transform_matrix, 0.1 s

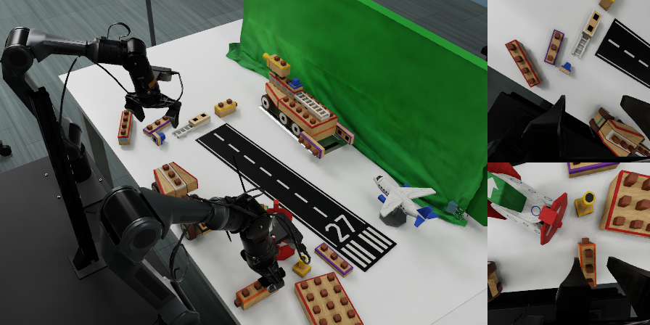R 214 -302 60, 18 0 -98, -7 -100 -1, 52. L 231 233 136, 18 4 -98, 58 -81 7, 98. Camera -192 -832 994, 41 62 -67, 84 -55 0
right matrix: 0.981 -0.070 0.182 0.214 -0.071 -0.997 -0.004 -0.302 0.182 -0.009 -0.983 0.060; gripper: 0.052
left matrix: 0.793 0.581 0.185 0.231 0.584 -0.811 0.045 0.233 0.176 0.072 -0.982 0.136; gripper: 0.098

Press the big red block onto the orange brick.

right matrix: 0.885 -0.443 0.144 0.234 -0.446 -0.895 -0.016 -0.335 0.136 -0.050 -0.989 0.083; gripper: 0.066
left matrix: 0.793 0.581 0.184 0.231 0.584 -0.811 0.045 0.234 0.176 0.072 -0.982 0.136; gripper: 0.100
